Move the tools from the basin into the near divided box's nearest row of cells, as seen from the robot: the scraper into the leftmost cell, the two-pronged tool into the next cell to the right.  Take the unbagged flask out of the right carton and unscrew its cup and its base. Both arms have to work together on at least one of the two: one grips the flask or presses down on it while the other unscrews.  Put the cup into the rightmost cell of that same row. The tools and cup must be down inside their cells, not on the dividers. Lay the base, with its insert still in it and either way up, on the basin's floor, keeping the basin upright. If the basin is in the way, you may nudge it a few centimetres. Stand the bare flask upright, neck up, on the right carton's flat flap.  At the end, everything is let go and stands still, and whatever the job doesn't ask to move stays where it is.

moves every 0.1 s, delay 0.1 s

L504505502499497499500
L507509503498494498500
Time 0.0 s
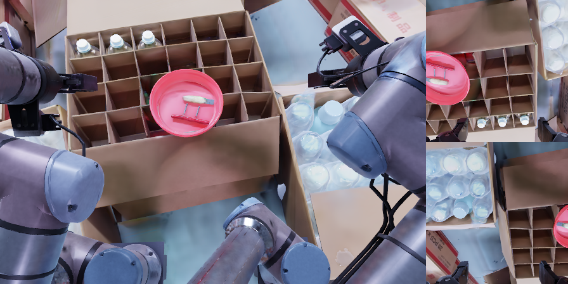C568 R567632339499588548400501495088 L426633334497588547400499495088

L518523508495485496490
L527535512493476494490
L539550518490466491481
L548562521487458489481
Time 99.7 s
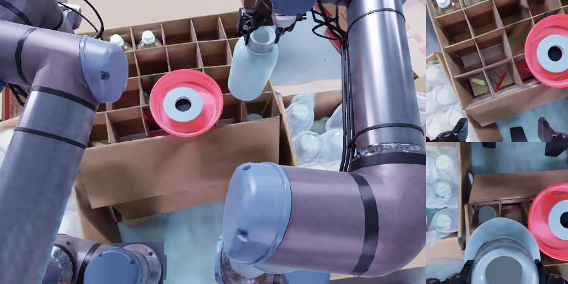C568 R533657385494600500401494488075 L430645338496600500599504487088

R500496500
R500497500
R500498500
hold
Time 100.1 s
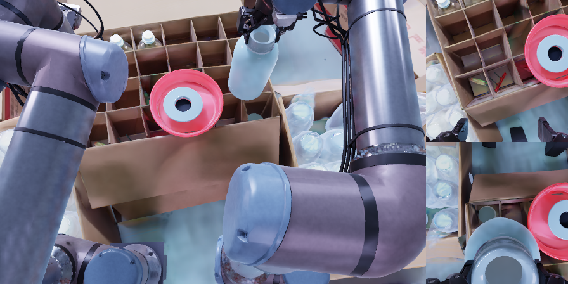C568 R534656385494600500401494488075 L430645338496600500599504487088

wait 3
R506500498
R511500496
R528498489
R543498483
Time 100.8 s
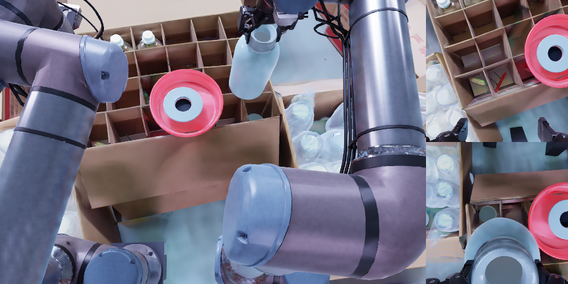C568 R535655384494600500401494488075 L430645338496600500599504487088

R561497476
R573496471
R582497465
R587499460
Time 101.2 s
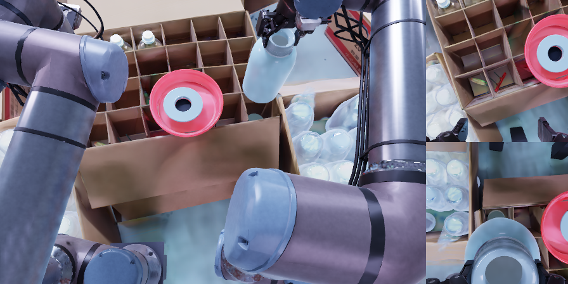C568 R547654380494600500401494488075 L430645338496600500599504487088

R589503453
R590507447501500499490
R589511442
R589514439502500498490
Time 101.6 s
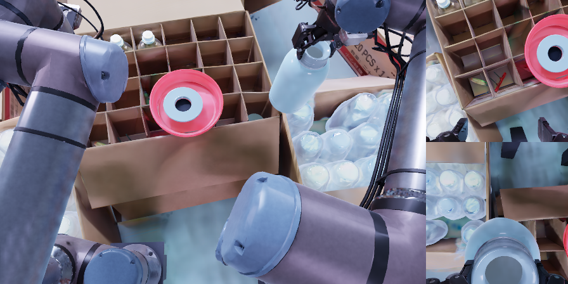C568 R569654370494600501401494488075 L430645338496600500599504487088

R589515437
R589516436502500498490
R587517434
R585518432502500498490
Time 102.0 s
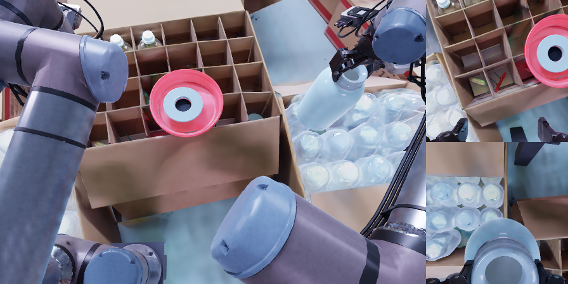C568 R591657355496600502401496488075 L430645338496600500599504487088

R579521427
R573523422
R567525416502500498490
R562527412
